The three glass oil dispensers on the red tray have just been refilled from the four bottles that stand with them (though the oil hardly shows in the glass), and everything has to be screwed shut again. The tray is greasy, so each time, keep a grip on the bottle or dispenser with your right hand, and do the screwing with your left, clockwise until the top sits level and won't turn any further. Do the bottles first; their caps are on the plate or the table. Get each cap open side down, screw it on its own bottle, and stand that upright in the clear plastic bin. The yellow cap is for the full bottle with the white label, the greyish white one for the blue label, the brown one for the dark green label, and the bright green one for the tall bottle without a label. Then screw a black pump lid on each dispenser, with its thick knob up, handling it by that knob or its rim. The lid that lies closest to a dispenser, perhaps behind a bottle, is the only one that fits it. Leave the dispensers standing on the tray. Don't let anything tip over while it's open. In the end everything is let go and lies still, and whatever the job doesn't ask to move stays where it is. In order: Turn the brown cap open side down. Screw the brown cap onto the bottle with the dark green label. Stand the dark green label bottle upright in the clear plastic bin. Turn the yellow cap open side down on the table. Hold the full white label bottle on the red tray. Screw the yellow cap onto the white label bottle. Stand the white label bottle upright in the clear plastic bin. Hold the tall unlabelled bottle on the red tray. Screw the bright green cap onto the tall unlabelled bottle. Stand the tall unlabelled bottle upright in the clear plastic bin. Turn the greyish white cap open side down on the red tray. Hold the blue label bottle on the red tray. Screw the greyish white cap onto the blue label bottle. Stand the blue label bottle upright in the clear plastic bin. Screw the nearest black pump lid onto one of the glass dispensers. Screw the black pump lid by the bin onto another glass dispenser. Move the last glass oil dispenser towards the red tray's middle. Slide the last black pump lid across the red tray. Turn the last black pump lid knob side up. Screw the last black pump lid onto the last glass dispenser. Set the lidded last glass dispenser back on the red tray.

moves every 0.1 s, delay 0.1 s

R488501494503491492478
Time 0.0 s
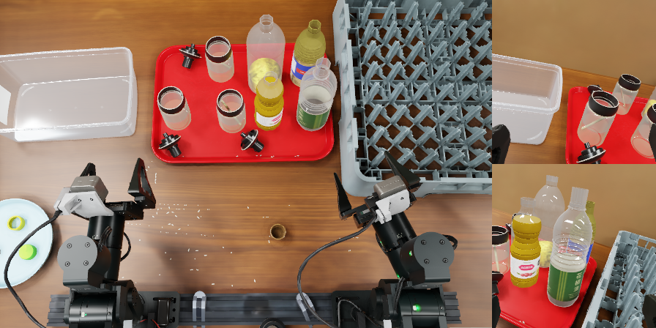C572 R550672308464505593591480537094 L439673309500506600598478501095

R477502488505481483478
R473505485508474470489
R474507483511470460500
R479506486511469454500
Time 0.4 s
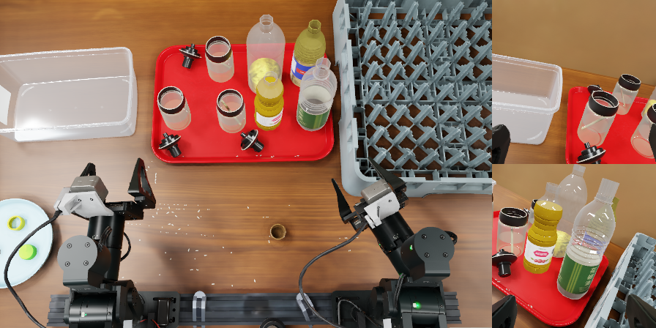C572 R546678306452514587580466550072 L439673309500506600598478501095

R483500490513468451500
R484503492510466450500
R485508493507465450500
R481510493506461450500
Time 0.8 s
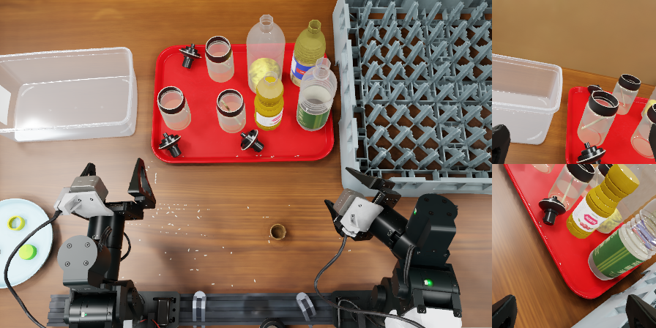C572 R539688301439550562532444577072 L439673309500506600598478501095

R481513494505460450500
R479513495505459450500
R479513496505459451500
R476512497505458453500
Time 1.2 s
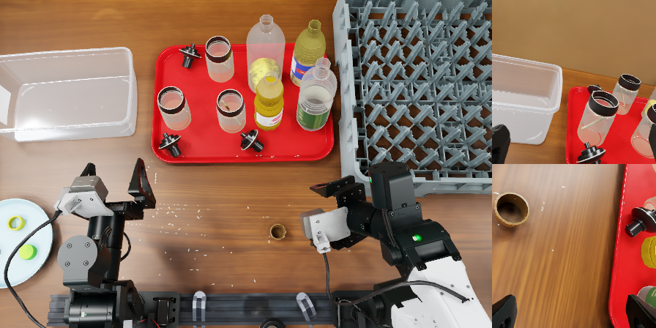C572 R531695294447579530472450582072 L439673309500506600598478501095

R473512497505458455500
R472510495504460461500
R471509494502464467500
R477504495501474477500
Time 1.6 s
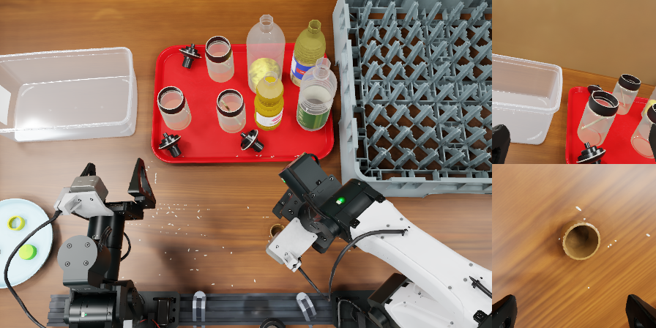C572 R521703286482598505419483555072 L439673309500506600598478501095

R482501496501481485500
R488496502503490494500
R490494506504495498500
R492493507503498501500
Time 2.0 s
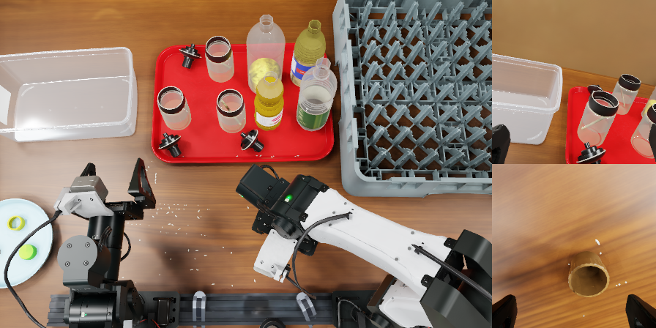C572 R517706283500600499408500538072 L439673309500506600598478501095

R492493506503498501500
R493493506502498501500
R493493506502498501500
R494495505
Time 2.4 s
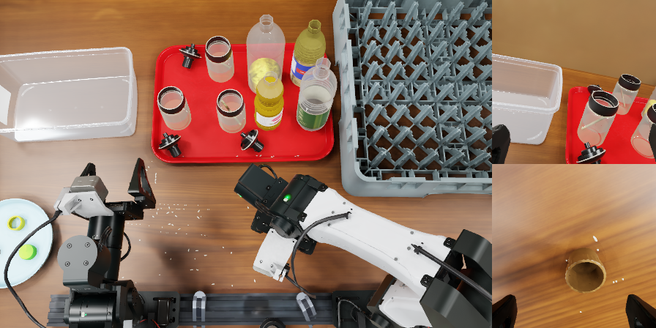C572 R517705283500600501407499537072 L439673309500506600598478501095

R496498502
hold
hold
hold
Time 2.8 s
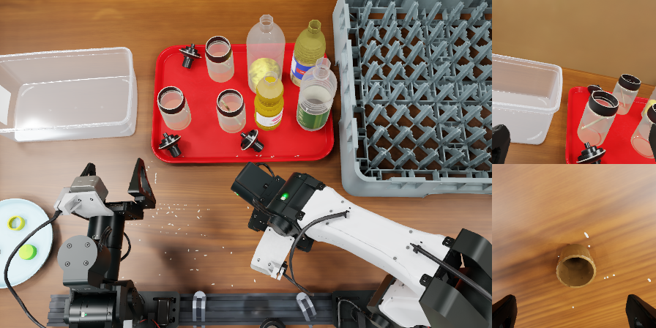C572 R515704284499600502407498536072 L439673309500506600598478501095

hold
R502503498
R503506496499501499500
R504516494
R506525492
R506532493
R506532494498501497500
R505524495
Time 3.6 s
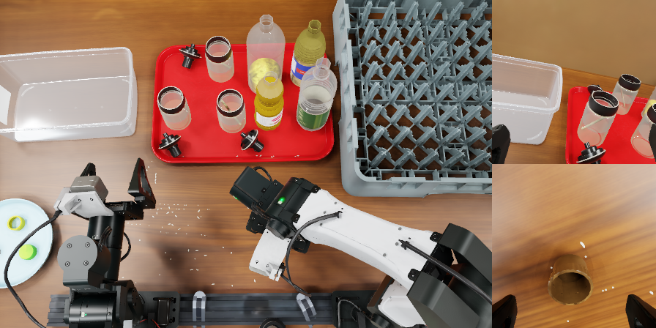C572 R514710284498600503406497535072 L439673309500506600598478501095

R506517495499502498500
R506511495
R507509495
R508509494
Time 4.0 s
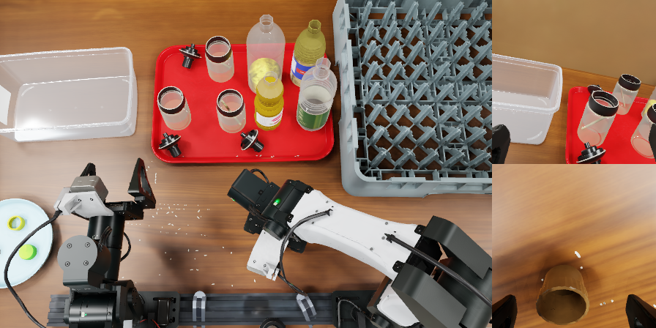C572 R513713285498600503406497535072 L439673309500506600598478501095

R508509494
R508509494
R508509494
R507506496
R504503498
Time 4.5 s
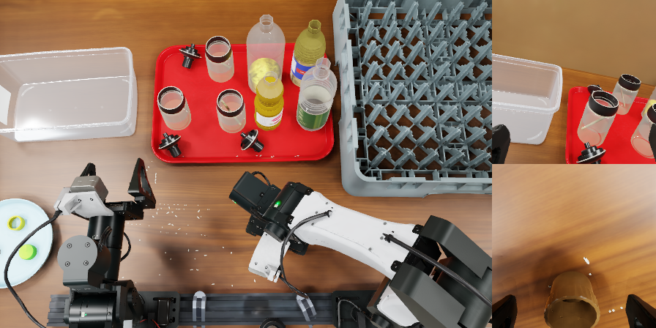C572 R514714284499600502407499536072 L439673309500506600598478501095

R502501499
hold
hold
hold
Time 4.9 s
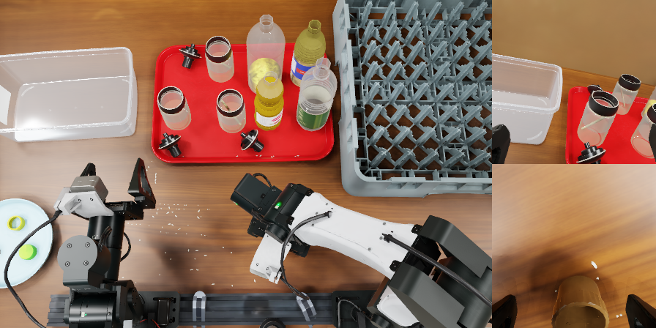C572 R515715283500600502407499537072 L439673309500506600598478501095

hold
R500500501500499501460
R500500501500499501460
R500499500500499500460
R499499500500499500467
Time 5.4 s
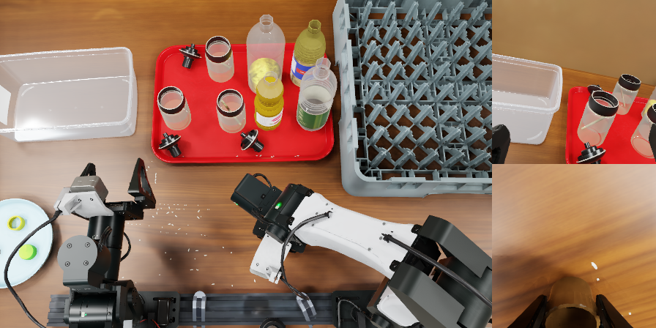C572 R515715283500600502407499537032 L439673309500506600598478501095

R499499501500500500469
R500499501500500500470
R500499501500500500470
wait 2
R499499501
R498499501
R496493500500501502490
R494488500499503503490
R488480499496512508490
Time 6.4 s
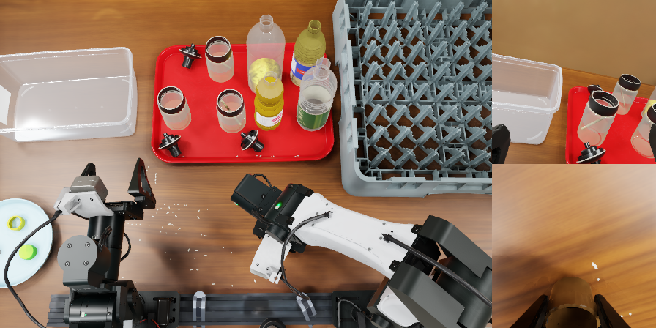C572 R516715283500600501407500537031 L439673309500506600598478501095

R479473498494521514490
R468470500490535524490 L506500500500504504500
R463471501484546529490 L513500500500508507500
R458470506478552535490 L530497500501519516476
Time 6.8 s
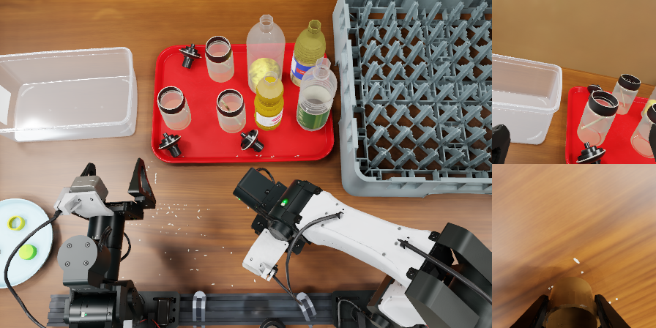C572 R511710283488599498417491555031 L439673309501506600598479501095

R457470507473554538490 L546493499502530524476
R463466506465551540490 L562486496508541532488
R468462503459548541490 L572476492514548536500
R475452501453541542490 L576467485523553537500
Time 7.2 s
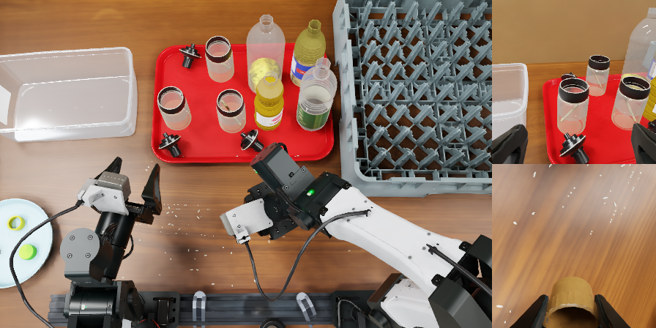C572 R498700292447585500464477590031 L451674310526509596597498474071

R481444498448535543490 L576464479529555537500
R493437493443525542490 L571467472535555534500
R502434487441516542490 L567468467539555531500
R514436481444506537490 L558472463543553525500
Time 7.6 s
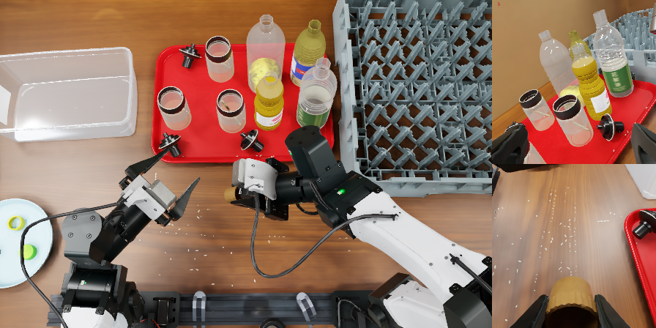C572 R493683298413549502506506600031 L473667306569506572565537434071

R523440475446498532490 L551474461546553520500
R526452476459493525490 L539479465542546514500
R525463477470491518490 L531481469539540510500
R519479482481492510490 L521482477531528505500
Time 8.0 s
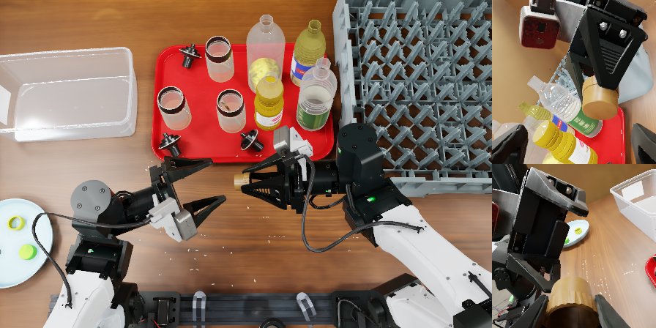C572 R499664298401512497502541591031 L488663298595503533521571433071

R514487487490494506490 L515482484525520502500
R508494490494496503490 L508486491516512500500
R505498491495497501490 L505486495511507500500
R503500493496498500490 L503488497508504499500
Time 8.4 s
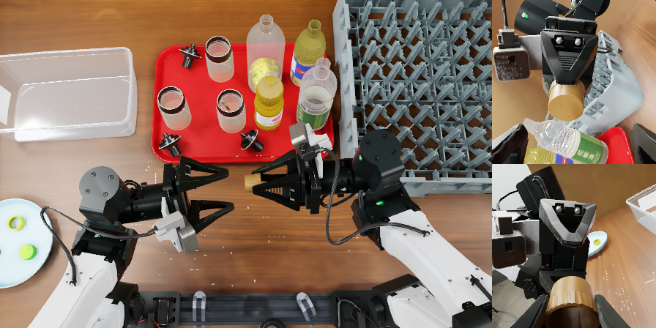C572 R502659296400504492495548588031 L492662294599502515507583444071

R503500494497498500490 L502488498507503499500
R503501495 L502489499505503499500
R503501495 L502491499503503500500
R502501496 L502491499503502500500
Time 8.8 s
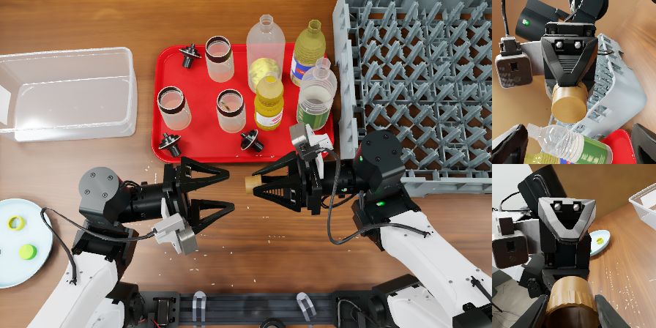C572 R503659295400504491494550587031 L492660294599501513506584447071

R502500497 L501494499503501500500
L500497499
L500498500
L500497500
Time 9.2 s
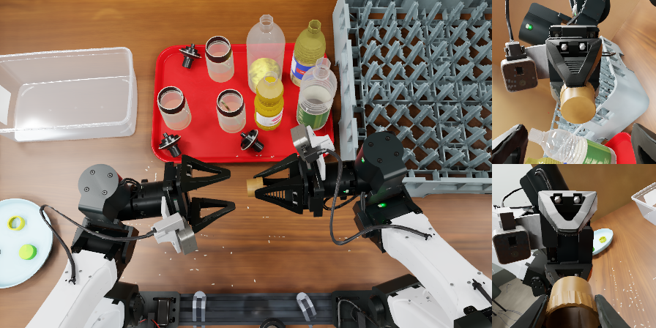C572 R503659295401504490493551586031 L493659294599500512506585448071

hold
hold
hold
hold
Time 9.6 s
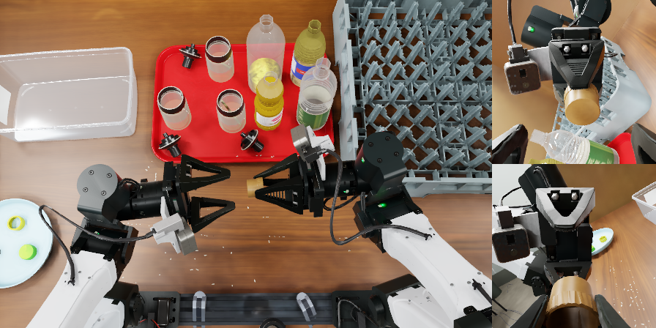C572 R503659294401504490493551586031 L493658294599500512506586449071

hold
L501503503497499499500
L502506505494498499500
L506509507494496498500
L510511508495495497500
L514512508496496497500
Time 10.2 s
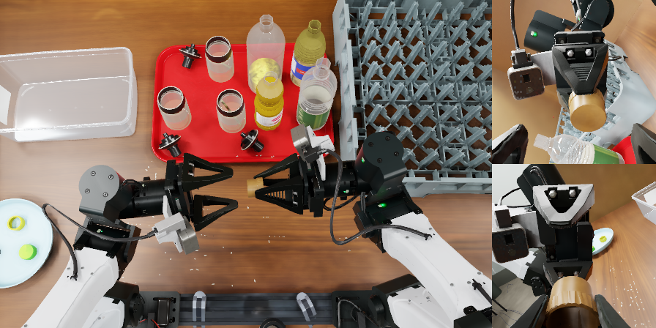C572 R503659294401504490493551586031 L495656294599498510507588453071

L517515507495496498500
L517514504494497499500
L516513502493498500500
L511512501493498501500
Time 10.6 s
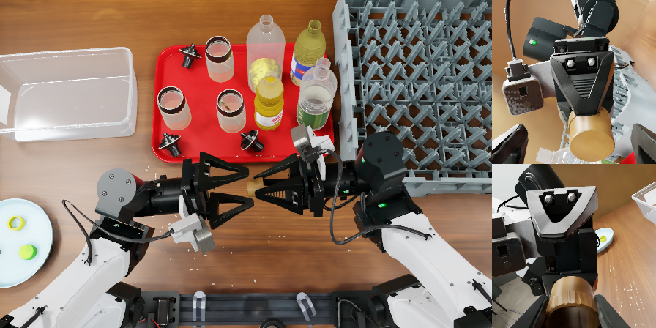C572 R503659294401504490493551586031 L501657294600495508508588454071

L508509502494498501500
L504507503495497500500
L501506505496497500500
L500506505496497500500
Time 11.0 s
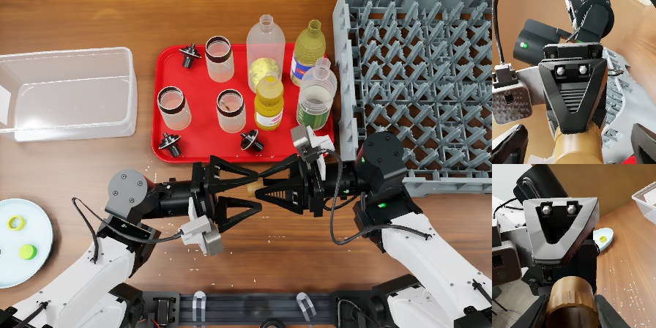C572 R503659294401504490493551586031 L504658293600495507507587452071

L499506504497497500500
L499505504497497500500
L499506504496497500500
L499506503496498501500
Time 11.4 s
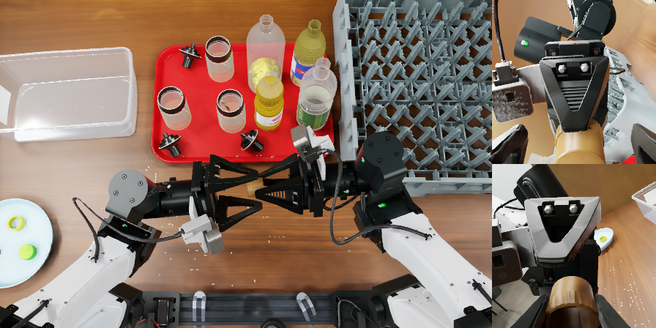C572 R503659294401504490493551586031 L504658294600495508508587452071

L499506501497499501500
L499505500
L499504499
L499504499
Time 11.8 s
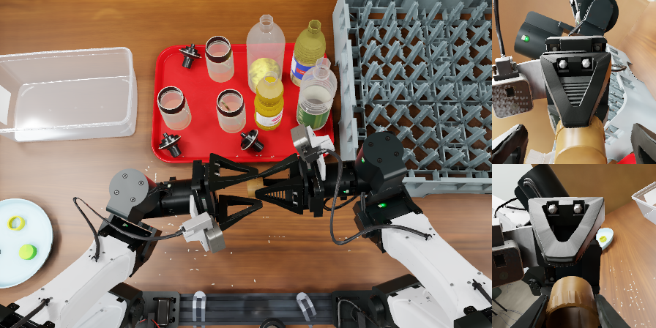C572 R503659294401504490493551586031 L504659294599495509509587451071

L499504499
L499502499
L500501500
L500500499
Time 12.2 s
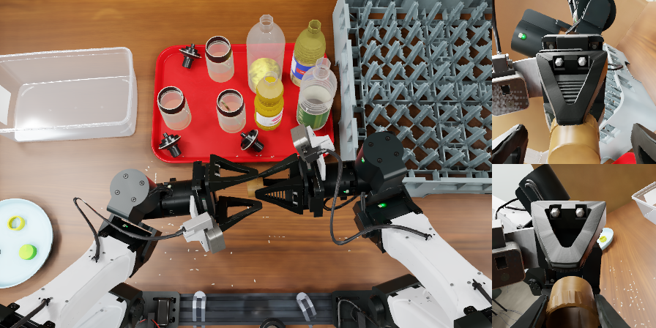C572 R503659294401504490493551586031 L504660294599496510508586449071

hold
L500500500500500500460
L500500500501500500460
L500500500501500500460
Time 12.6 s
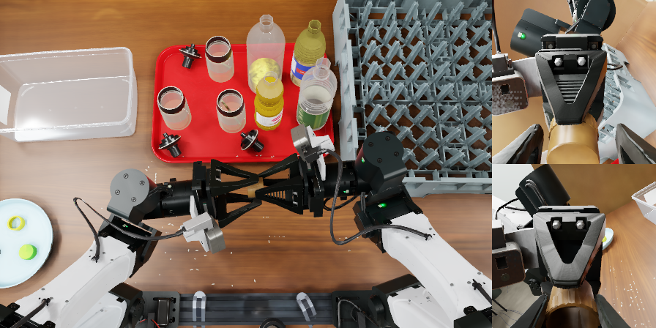C572 R503659294401504490493551586031 L504660294599496510508586449041

L500500499500500500468
L500500499500500500469
L500500499500500500469
L500500499500500500469
